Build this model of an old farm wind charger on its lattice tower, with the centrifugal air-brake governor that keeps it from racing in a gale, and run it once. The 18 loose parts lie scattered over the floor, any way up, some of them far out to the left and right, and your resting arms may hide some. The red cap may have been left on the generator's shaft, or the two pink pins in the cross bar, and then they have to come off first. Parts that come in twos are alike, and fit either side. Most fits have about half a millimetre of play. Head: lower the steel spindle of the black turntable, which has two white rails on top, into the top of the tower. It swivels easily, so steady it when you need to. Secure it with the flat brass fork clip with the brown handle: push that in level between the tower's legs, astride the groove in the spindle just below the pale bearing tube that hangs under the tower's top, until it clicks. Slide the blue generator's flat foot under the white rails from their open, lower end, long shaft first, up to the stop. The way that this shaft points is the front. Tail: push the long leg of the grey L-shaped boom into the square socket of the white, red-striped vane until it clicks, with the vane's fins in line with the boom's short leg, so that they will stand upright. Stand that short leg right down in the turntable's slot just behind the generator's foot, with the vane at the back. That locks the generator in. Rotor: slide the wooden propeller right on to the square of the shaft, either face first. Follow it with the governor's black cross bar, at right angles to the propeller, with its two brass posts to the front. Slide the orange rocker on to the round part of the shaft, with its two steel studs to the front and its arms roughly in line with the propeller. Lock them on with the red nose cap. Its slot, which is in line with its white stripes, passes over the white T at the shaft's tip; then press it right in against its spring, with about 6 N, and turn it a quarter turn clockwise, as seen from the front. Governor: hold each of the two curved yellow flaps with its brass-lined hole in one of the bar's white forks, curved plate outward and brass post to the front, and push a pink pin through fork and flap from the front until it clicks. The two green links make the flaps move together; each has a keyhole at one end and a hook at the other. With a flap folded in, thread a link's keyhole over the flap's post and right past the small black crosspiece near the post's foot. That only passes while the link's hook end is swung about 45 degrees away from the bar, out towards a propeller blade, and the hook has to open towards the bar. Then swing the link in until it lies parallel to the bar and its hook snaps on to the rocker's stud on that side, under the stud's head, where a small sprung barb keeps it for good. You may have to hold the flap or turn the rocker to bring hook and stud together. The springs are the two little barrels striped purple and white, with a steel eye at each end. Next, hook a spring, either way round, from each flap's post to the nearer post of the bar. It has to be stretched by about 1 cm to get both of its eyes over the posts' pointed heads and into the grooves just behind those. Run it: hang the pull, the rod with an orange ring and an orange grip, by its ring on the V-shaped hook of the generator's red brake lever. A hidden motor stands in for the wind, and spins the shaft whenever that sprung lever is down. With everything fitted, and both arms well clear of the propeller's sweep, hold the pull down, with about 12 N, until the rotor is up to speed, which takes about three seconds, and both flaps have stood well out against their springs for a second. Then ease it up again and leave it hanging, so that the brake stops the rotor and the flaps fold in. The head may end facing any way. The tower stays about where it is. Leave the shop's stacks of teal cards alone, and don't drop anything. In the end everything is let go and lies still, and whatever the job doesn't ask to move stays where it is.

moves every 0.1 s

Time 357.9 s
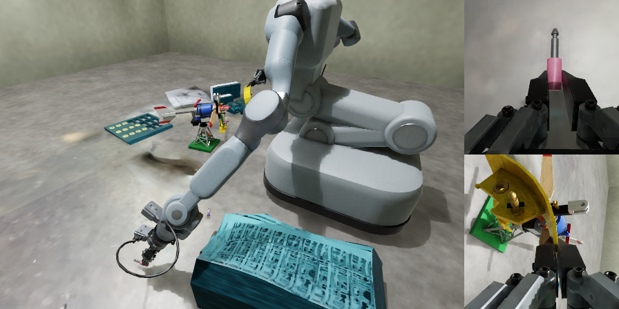C533 R523603593421541454458410492003e664537617 L429685371450586504533514593013e528565406

R473485491483501510498
R469487496484501509498
R465486497485501510498e474530509
R472489500489501507498e478519510
